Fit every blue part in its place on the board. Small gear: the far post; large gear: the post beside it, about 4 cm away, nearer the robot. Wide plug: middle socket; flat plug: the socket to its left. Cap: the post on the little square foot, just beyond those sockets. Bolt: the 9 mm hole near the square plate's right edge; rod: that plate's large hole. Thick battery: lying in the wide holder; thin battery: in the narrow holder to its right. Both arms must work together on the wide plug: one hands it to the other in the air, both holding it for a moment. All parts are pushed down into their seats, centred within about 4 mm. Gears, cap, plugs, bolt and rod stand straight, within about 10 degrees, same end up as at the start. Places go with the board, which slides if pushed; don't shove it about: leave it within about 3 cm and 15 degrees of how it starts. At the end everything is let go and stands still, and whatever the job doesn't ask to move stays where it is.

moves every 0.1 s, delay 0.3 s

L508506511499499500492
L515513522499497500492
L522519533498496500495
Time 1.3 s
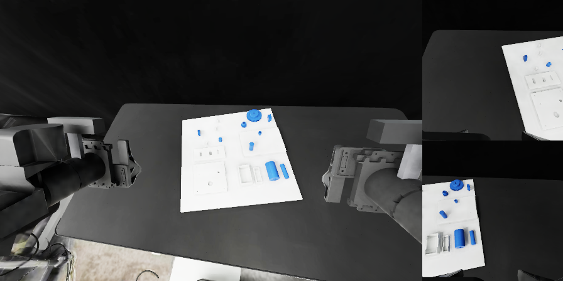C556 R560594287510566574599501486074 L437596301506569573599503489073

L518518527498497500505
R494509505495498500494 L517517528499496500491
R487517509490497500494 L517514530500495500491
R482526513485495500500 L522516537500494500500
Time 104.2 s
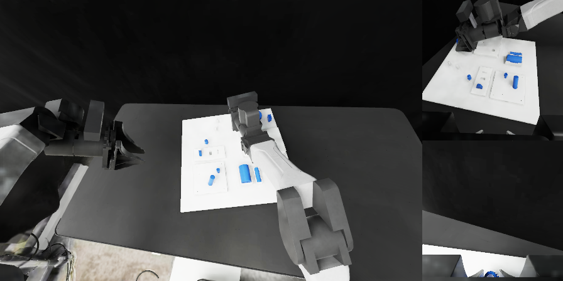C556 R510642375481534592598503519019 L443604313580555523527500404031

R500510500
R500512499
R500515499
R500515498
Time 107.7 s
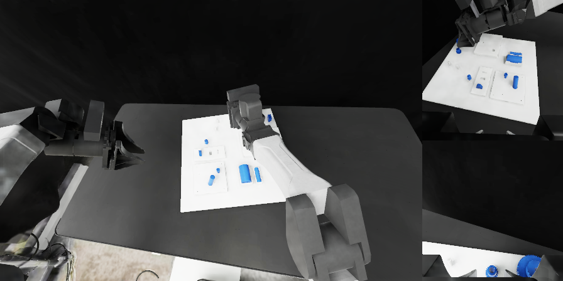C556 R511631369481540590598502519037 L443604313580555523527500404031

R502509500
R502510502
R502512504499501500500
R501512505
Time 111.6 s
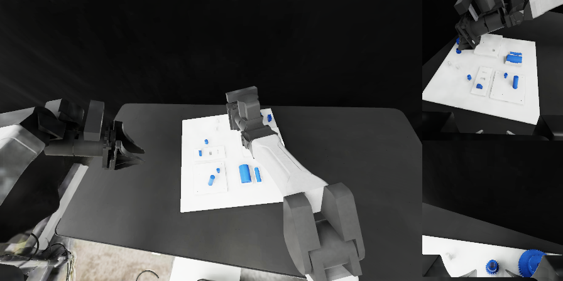C556 R511639370482545588598502519037 L443604313580555523527500404031

R500504505
R500504505
R500505504
R500507503
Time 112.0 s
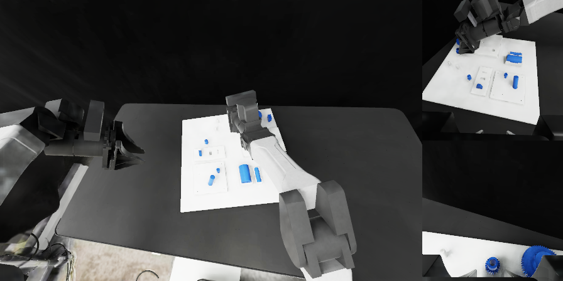C556 R511643371482546587598502519037 L443604313580555523527500404031

R500507503
R500505502
R500503501
hold
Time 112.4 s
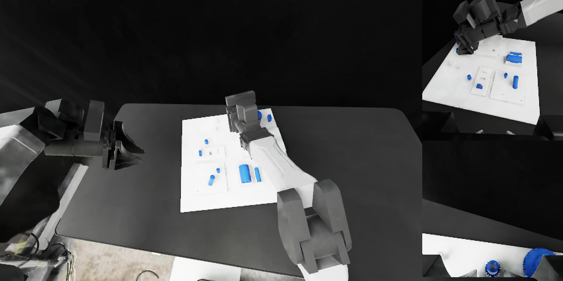C556 R511645372482545587598502519037 L443604313580555523527500404031

hold
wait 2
R500500500500500501463
R500500500500500501463
R500500500500500501477
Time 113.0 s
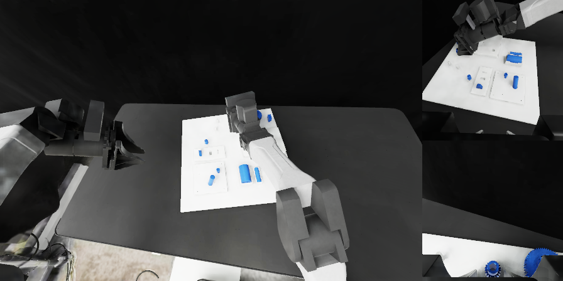C556 R510646372482545587598502519037 L443604313580555523527500404031

R501500499500500501483
R501500499500501501483
R501501499499501501483
R500483498
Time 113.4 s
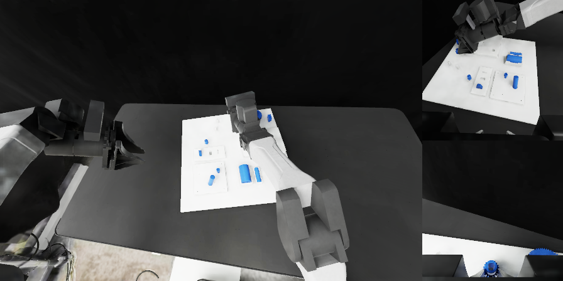C556 R510645373482545588598502519017 L443604313580555523527500404031

R499465498
R486459493502498501490
R474457488505495502490
R473465485504495502490
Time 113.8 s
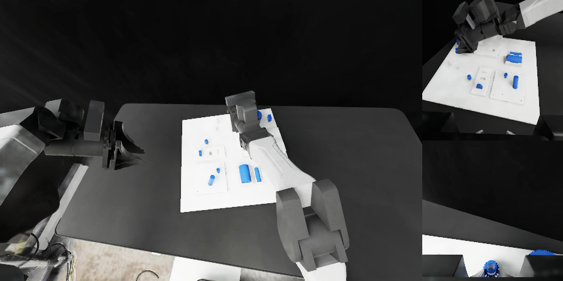C556 R510644373482545588598502519017 L443604313580555523527500404031

R463469485507494503490
R461469488509493503490
R465470489510494504490
R473469492510495504490
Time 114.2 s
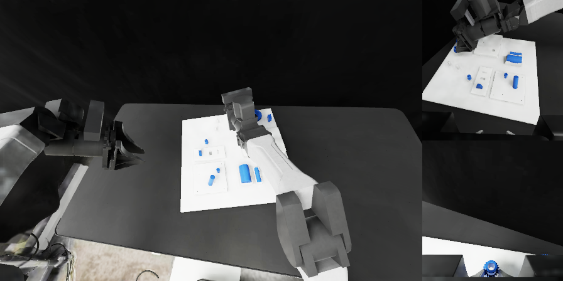C556 R504640371479543588597502523017 L443604313580555523527500404031

R483471499509497504490
R490472504509499503490
R493474507508500503490
R494480507506500503490
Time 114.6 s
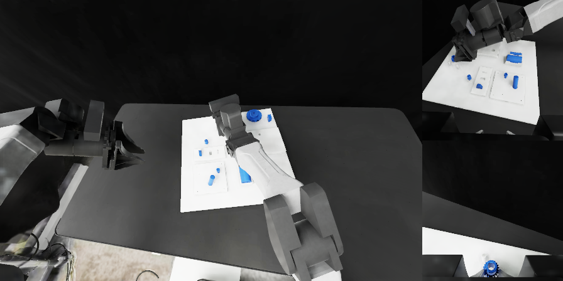C556 R494641368473539588596502529017 L443604313580555523527500404031

R495486507505500503490
R496492507504500502490
R496501505
R496509504
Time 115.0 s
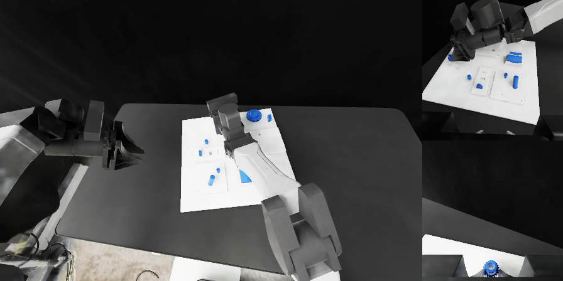C556 R493636370472533590596502529017 L443604313580555523527500404031

R497509501
R497505500
R497500499
R497497499
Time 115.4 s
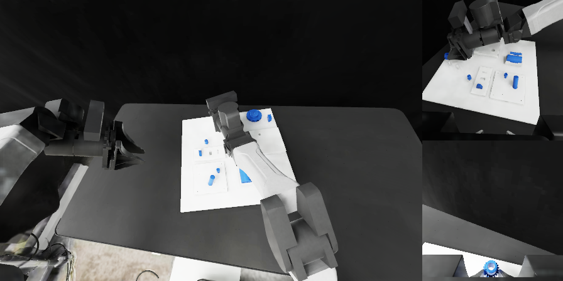C556 R493637372472531591596502529017 L443604313580555523527500404031

R497498499
R498499499
R498499499
R498499499
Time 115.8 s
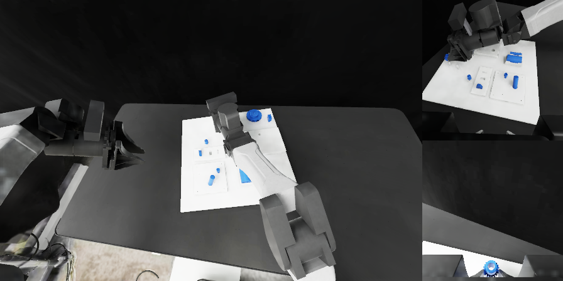C556 R492637372472531591596502529017 L443604313580555523527500404031

R497499499
R498499499
R498499499
R498499498
R498500498
R498500498
R498500498
R498500498
R498500498
R498500498
R498500498
R498500498
R498500499
R498500499
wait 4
R501503499
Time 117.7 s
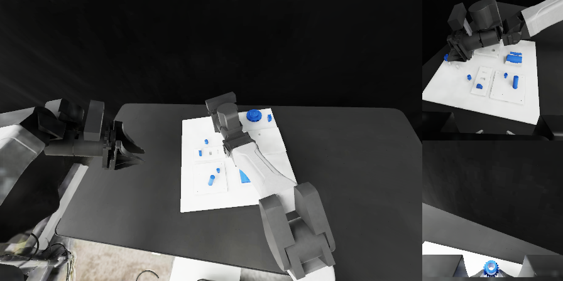C556 R492637372471531591596503529017 L443604313580555523527500404031

R500506498498500500490
R500509498
R500509498
R500513497497499499490
R501516496496499499490
R501517496496499498490
R501520496495500498490
R501522496495500498490
R501525496495500498490
R501524496495500498490
R501520497496500498490
R500500500500500500490
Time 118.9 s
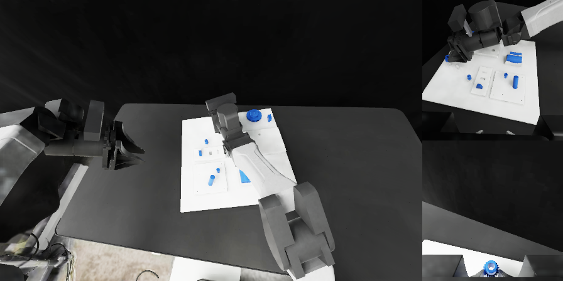C556 R492640372472533590596503529017 L443604313580555523527500404031

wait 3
R499501500
R499502501
R499504502
R498505502
R498507503
R498511502
R499512501
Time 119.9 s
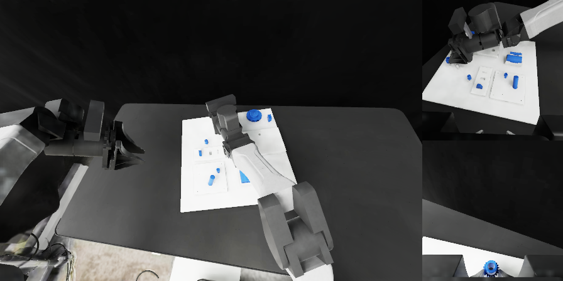C556 R492640372472533590596503529017 L443604313580555523527500404031

R499513500
R499513500
R499514500
R499515500
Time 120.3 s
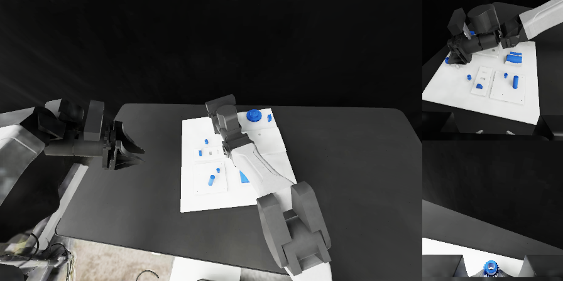C556 R491641372472532590596503529017 L443604313580555523527500404031

R500516500498500499490
R500518499496500499490
R500520498494500498490
R501522496492500497490
R502525495491500497490
R502527494491500497490
R502529493490500496490
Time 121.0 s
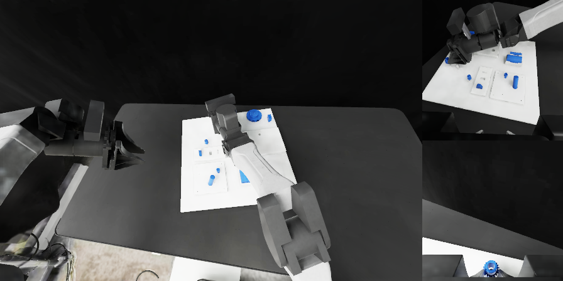C556 R491641372472534590596503529017 L443604313580555523527500404031

R502530494490500497490
R502531495490500497490
R501531495491500497490
R502531495492500497490
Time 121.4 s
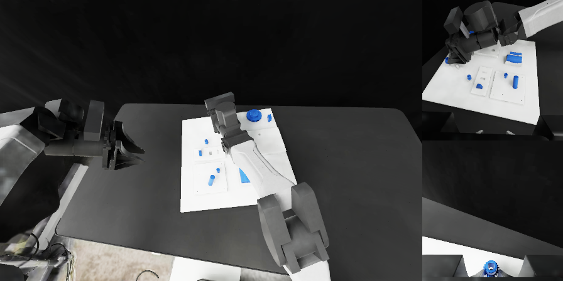C556 R491641372472538588596503529017 L443604313580555523527500404031

R502531495494500498490
R502531495494500498490
R500500500500500500490
hold
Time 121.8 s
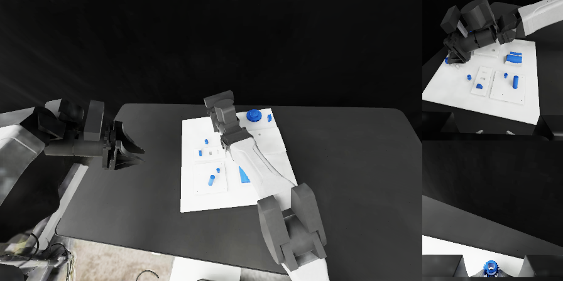C556 R491641372473540587596503529017 L443604313580555523527500404031

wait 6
R500493500
R500484500
R502481499506500502490
R504479498514500504490
R504481498513500504490
R503475500510500503490
R503476500505500501490
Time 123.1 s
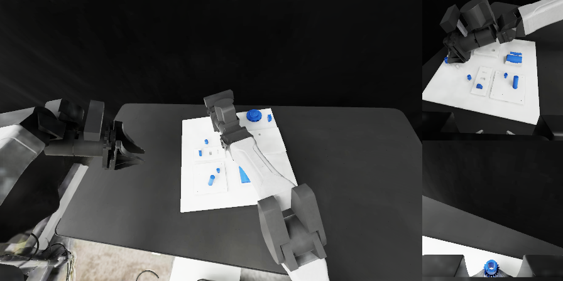C556 R492642372472538588596503529016 L443604313580555523527500404031

R504476500504500501490
R503475500504500501490
R503475500504500500490
R503475500504500500490
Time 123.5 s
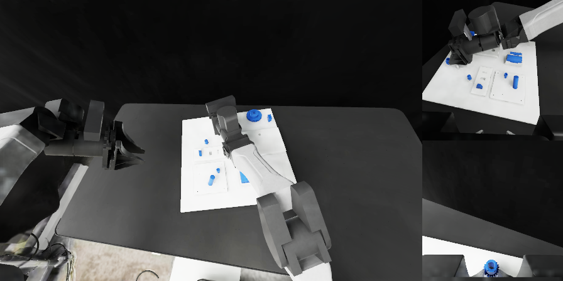C556 R492642372472532590596503529016 L443604313580555523527500404031

R504475500504500500490
R503475500503500501490
R503475500503500501490
R504475500504500501490
R503475500504500500490
R503475500504500500490
R503475500503500500490
R504475500503500501490
R504475500503500501490
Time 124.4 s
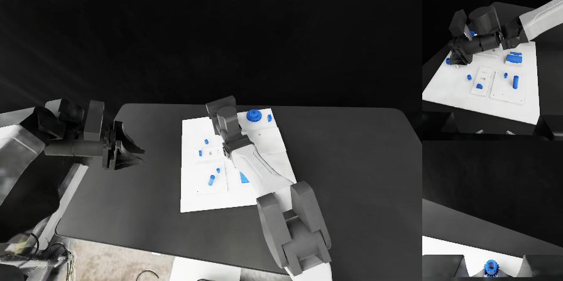C556 R492642372472532590596503529016 L443604313580555523527500404031

R503475500503500501490
R502475500503500500490
R503475500503500500490
R503475500503500500490
R503475500503500500490
R504475500503500500490
R503475500503500501490
R503475500503500501490
R504475500503500500490
R503478500
R503481499
R503484499501500500490
R503487499
R503490499
R502493498500500500490
R502496498499500499490
R502498498
R502501497498499499490
R502503496497499499490
R502506495496499499490
R502509495496499498490
R502512495495499498490
R502512495495499498490
R500500500500500500490
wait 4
R500502500
R500502500
R500502500
R500502500
R500509500
R500511500499500500490
R500513500497500499490
R500514500496500499490
R500514499494500499490
R500516499493500499490
R500517499492500498490
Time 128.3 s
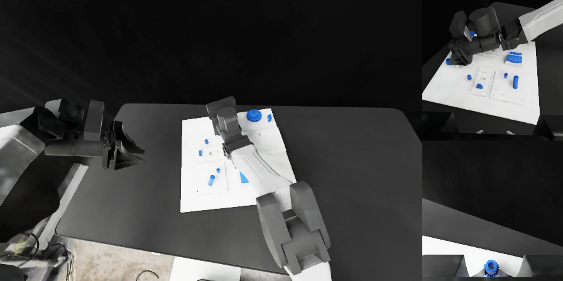C556 R491643372472533590596503529016 L443604313580555523527500404031

R500518499492500498490
R500518499493500499490
R500518499495500499490
R500518499496500500490
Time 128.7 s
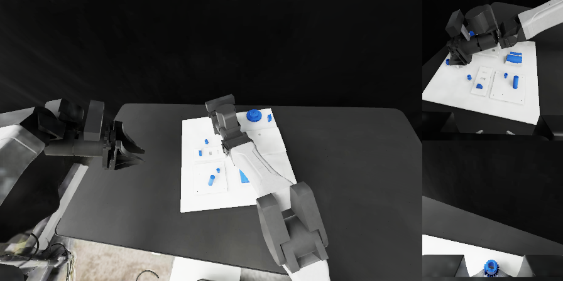C556 R491643372473538588596503528016 L443604313580555523527500404031

R500518499497500500490
R500518499
R500518499
R500500500500500500490
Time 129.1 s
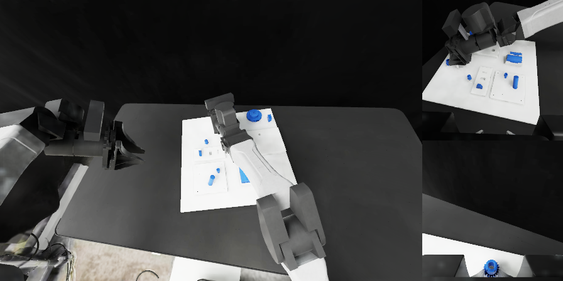C556 R491643372473540587596504528016 L443604313580555523527500404031

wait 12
R500504500
R500504500
R500505500
R500506500
R500507499499500500490
R500507499
R500508499
R500508499498500500490
R500509499
R500509499
R500509499
R500510499
R500510499
R500511499
R500500500500500500490
hold
hold
hold
hold
hold
hold
hold
R500494500
R500487500
R501482499503500501490
R501477499506500502490
R503473499512499504490
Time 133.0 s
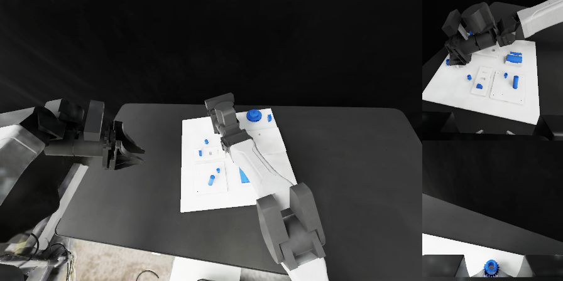C556 R491643372473541587596504528016 L443604313580555523527500404031

R504468498516499505490
R504469498514499504490
R502470499509499503490
R502471499505499502490
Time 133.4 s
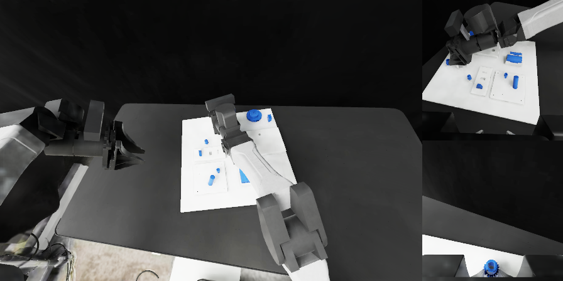C556 R491643372472534590596504528016 L443604313580555523527500404031

R502472499504499501490
R502472499504499501490
R501472499504499501490
R502472499504499501490
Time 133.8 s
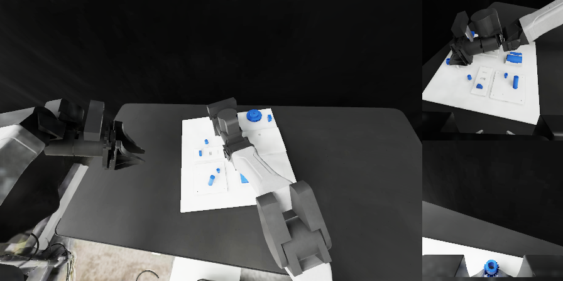C556 R491642372472530591596504528016 L443604313580555523527500404031

R502472499504499501490
R502472499504499501490
R502472499504499501490
R502472499504499501490
R501473499503499501490
R500475499503499501490
R501481500
R501491501
R502499501
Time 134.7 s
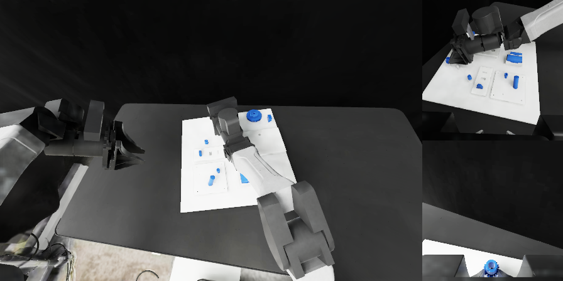C556 R491638371470527592595505530016 L443604313580555523527500404031

R502500501
R502500501
R503500501
R503500501
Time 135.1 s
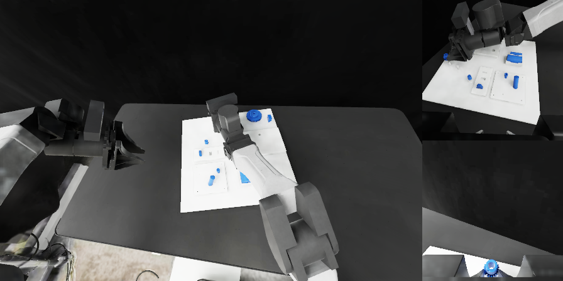C556 R491636371470526592595505530016 L443604313580555523527500404031

R503500501
R503499501
R502499501
R503499501
R503499502
R503499502
R502498502
R502498502
R503501502
R503504501500501499490
R503504501
R503507501
R504509502499502499490
R504512502
R504514502
R504517501498502499490
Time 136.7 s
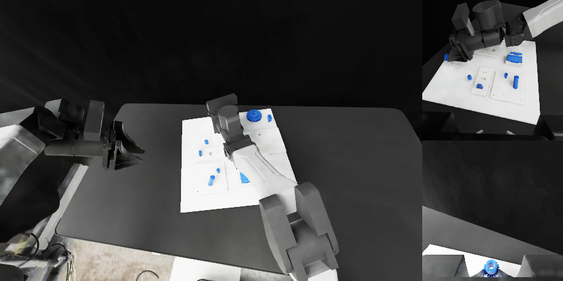C556 R491636371470527591595505530016 L443604313580555523527500404031

R504520501498502499490
R504519501498502499490
R504522501497502498490
R504525501497502498490
R504528500496502498490
R504531500496502498490
R504531500496502498490
R504534500496502498490
R504537499495502498490
R504537499495502498490
R504539499495502498490
R504541499495502497490
R504539499495502497490
R505540499495502497490
R505540499495502498490
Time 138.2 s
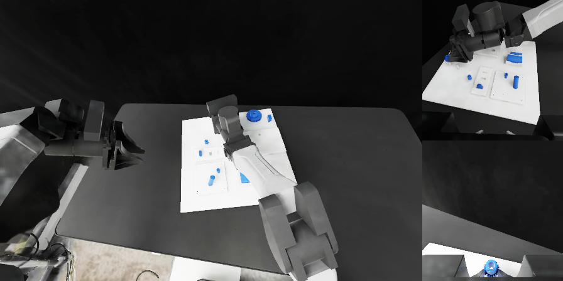C556 R491638371470528591595505530016 L443604313580555523527500404031

R504537499495502498490
R504535499495502498490
R505533499496502498490
R500500500500500500490
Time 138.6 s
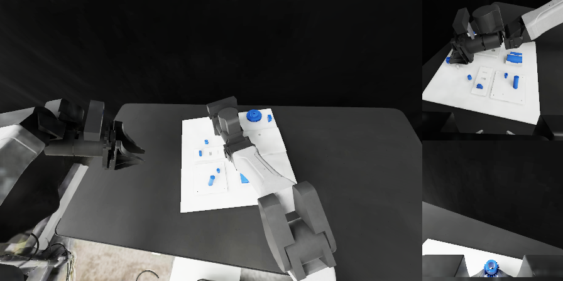C556 R491640371470529591595505530016 L443604313580555523527500404031

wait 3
R501502501
R501503502
R501505504
R501506505
R502506506
R502507507
R503510507
R503514506
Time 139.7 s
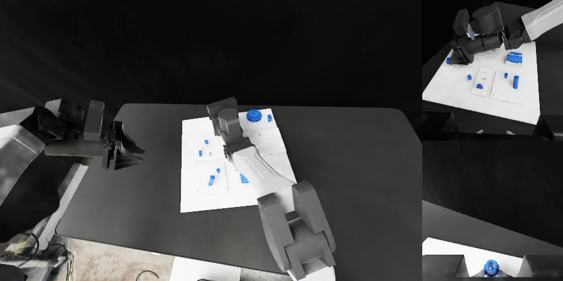C556 R491640371469529591595505531016 L443604313580555523527500404031

R504519505
R504522504
R504525504497501499490
R504527504497501499490
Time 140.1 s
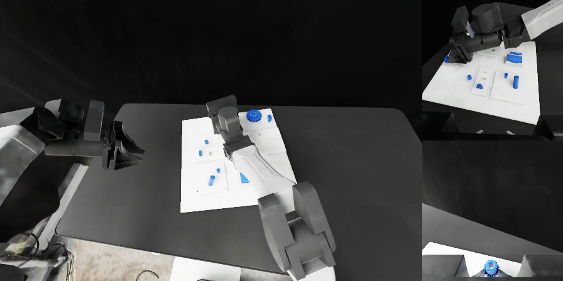C556 R490638371469527591595505531016 L443604313580555523527500404031

R504530503495501498490
R505532501493501497490
R505532499491501496490
R505533498490501496490
R505536498490501495490
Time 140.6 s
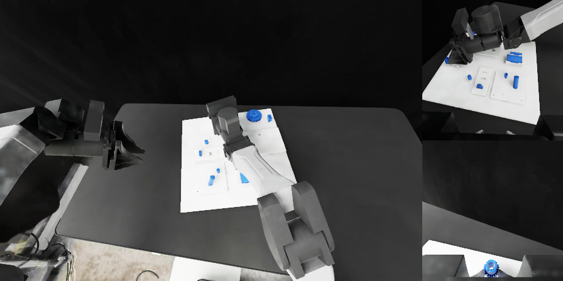C556 R490640371469529590595505531016 L443604313580555523527500404031

R505539497489501495490
R505541498489501495490
R505542499490501495490
R505542498491501495490
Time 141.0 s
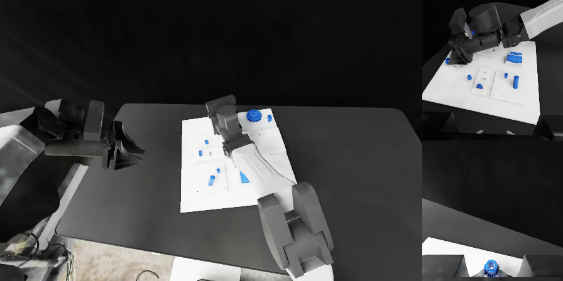C556 R490640371469533589595505531016 L443604313580555523527500404031

R505544497491501496490
R506545496491501496490
R506545496491501496490
R500500500500500500490
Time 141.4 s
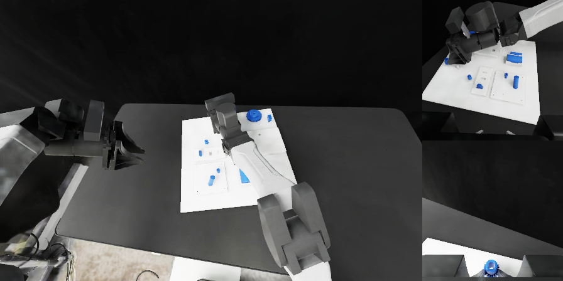C556 R490640372469535589595505531016 L443604313580555523527500404031

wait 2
R501503500
R501503500
R501502500
R501502500
R501502500
R501502500
R501503500
R501503500
R501502500
R501502500
R501502500
R501502500
R501502500
R501502500
R501502500
R501502500
R501502500
R501502500
R501502500
R501502500
R501502500
R501502500
R501502500
R501502500
R501502500
R501502500
R501494500
R501486500
R504484499504502500490
R506483498508503501490
R507482499510503502490
R504481503510503502490
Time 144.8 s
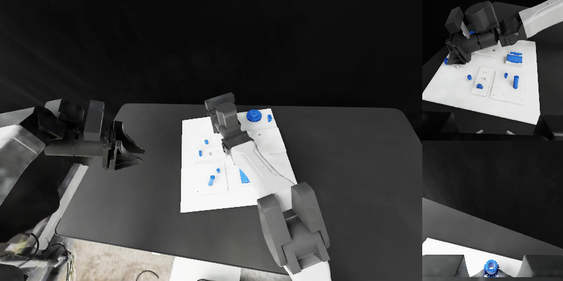C556 R490640372469535588595505531016 L443604313580555523527500404031

R502481506508502501490
R502481506506502501490
R501481505506502501490
R501481505506501501490
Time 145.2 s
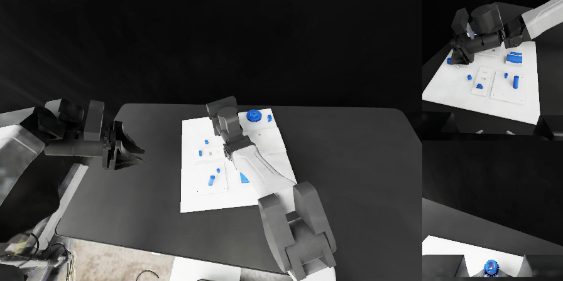C556 R491641370470531590595505530016 L443604313580555523527500404031

R501481505506501501490
R501481505505501501490
R501481505505501501490
R501481505505501501490
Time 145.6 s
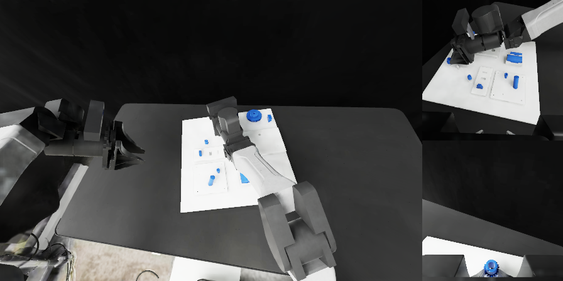C556 R491641370470531590595505530016 L443604313580555523527500404031

R501481505505501501490
R501481505505501501490
R501481505505501501490
R501481505505501501490
R500482504505501501490
R500484504504501500490
R500488503
R500493502
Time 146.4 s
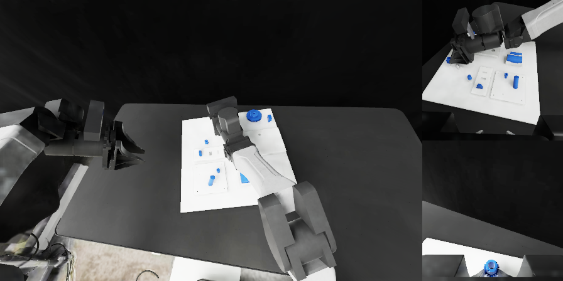C556 R491639371471529591596504529016 L443604313580555523527500404031

R499496501
R499496501
R499496501
R499497501
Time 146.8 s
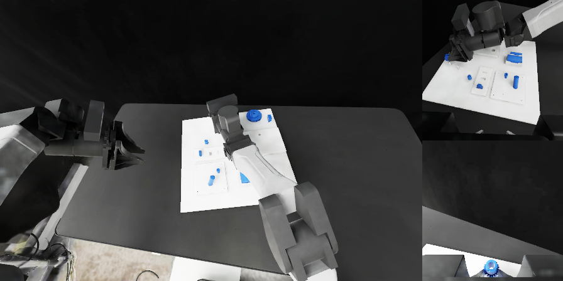C556 R492637372471527592596503529016 L443604313580555523527500404031

R499497501
R499497501
R499497501
R499497501
R498500500
R498503500500499500490
R498505500
R498507500
R497510499499498500490
R497513499
R498517499497499500490
R498517499
R499520498497499500490
R498523498496499499490
R498526498496499499490
R499529498495499499490
R499529498495499499490
R498531497495499499490
R499535497495499499490
R499534497494499499490
R499537497494499499490
R499541496494499499490
R499540496494499499490
R499543496493499498490
R500546496492499498490
R500546496493499498490
R500545496493499498490
R500542496493499498490
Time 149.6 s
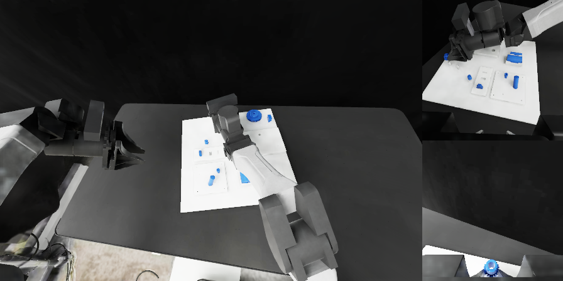C556 R492637372471526592596503529016 L443604313580555523527500404031

R500540496493499499490
R499539496494499499490
R499539496494499499490
R499539496494499499490
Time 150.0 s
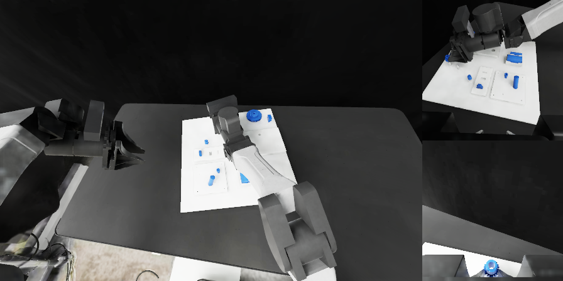C556 R492638372472527592596503529016 L443604313580555523527500404031

R500539496494499499490
R499540496494499499490
R499537496494499499490
R500531496494499499490
R500528496495499499490
R500528496495499499490
R500528496495499499490
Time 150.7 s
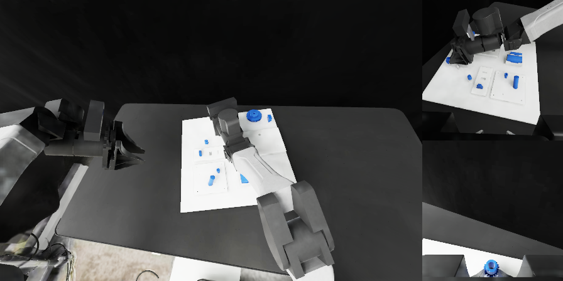C556 R492641372471528592596503529016 L443604313580555523527500404031

R500528496495499499490
R500528496495499499490
R500527496494499499490
R500500500500500500490
R500500500
hold
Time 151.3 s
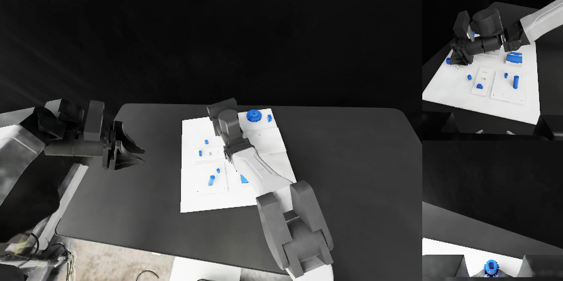C556 R492642372471527592596503529016 L443604313580555523527500404031

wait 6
R500504500
R500504500498500499490
R500505500496500499490
R500507500494500498490
R499508499492500498490
R499509499491500497490
R499510499490500497490
